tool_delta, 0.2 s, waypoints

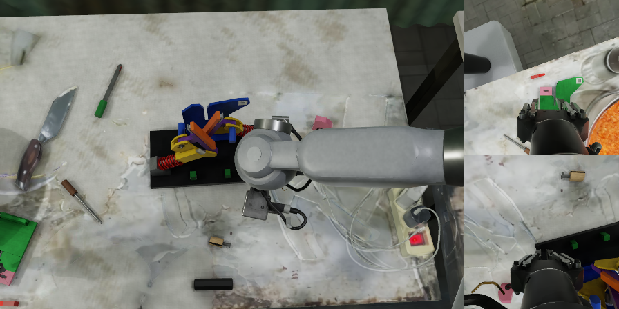R 65 973 328, 4 96 26, -98 -1 19, 12. L -453 932 128, 7 100 -3, -96 8 27, 43. Camera 996, 0 94 35, 100 0 0

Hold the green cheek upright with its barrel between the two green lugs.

R502500503500500500501 L506499498500501500501
